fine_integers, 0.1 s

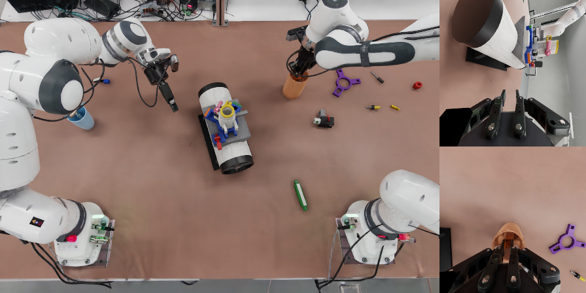R 574 -316 130, 0 1 -100, 35 -94 -1, 13. L 403 187 158, -79 -47 -39, -34 -20 92, 25. Camera -87 14 1038, 35 0 -94, -1 -100 0
57360,-31586,12971,-30803,-5590,-81,1257,40267,18713,15818,17694,-10114,-6629,2465

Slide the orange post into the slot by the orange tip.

57272,-31538,14965,-30821,-5612,-56,0,40277,18703,15810,17692,-10109,-6621,2485
